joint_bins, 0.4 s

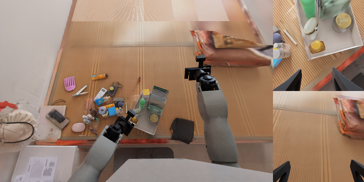R joints 5 -8 0 98 0 -40 -1, 610 -289 390, 81 -9 -58, 0 -99 15, 89. L joints -25 22 -21 -107 -4 44 15, 321 108 236, 40 -31 -86, -61 -79 0, 47. Torso joints -266. Base. Camera 161 61 1077, 40 0 -91, -1 -100 0

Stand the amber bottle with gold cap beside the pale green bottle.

128 128 128 128 128 128 128 254 126 130 129 125 129 129 128 137 128 128 128 128
